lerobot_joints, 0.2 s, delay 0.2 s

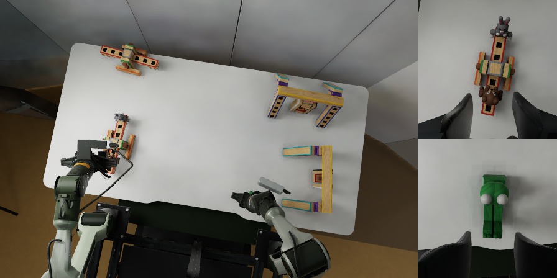R joints 34 95 -26 6 30 40, 140 -191 54, -11 4 -99, -19 -98 -1, 38. L joints 8 54 -39 0 52 0, 220 340 227, 43 10 -90, 16 -99 -3, 41. Camera 210 -23 1295, 11 2 -99, 18 -98 0
{"right_j1.pos": 33.6, "right_j2.pos": 94.7, "right_j3.pos": -26.4, "right_j4.pos": 6.1, "right_j5.pos": 29.6, "right_j6.pos": 39.7, "right_grip.pos": 38, "left_j1.pos": 7.7, "left_j2.pos": 53.9, "left_j3.pos": -39.2, "left_j4.pos": 0.1, "left_j5.pos": 52.4, "left_j6.pos": 0.0, "left_grip.pos": 41}

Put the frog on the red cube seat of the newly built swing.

{"right_j1.pos": 34.4, "right_j2.pos": 96.6, "right_j3.pos": -26.2, "right_j4.pos": 6.6, "right_j5.pos": 29.0, "right_j6.pos": 40.1, "right_grip.pos": 37, "left_j1.pos": 8.1, "left_j2.pos": 52.3, "left_j3.pos": -38.2, "left_j4.pos": -0.1, "left_j5.pos": 52.1, "left_j6.pos": 0.2, "left_grip.pos": 42}
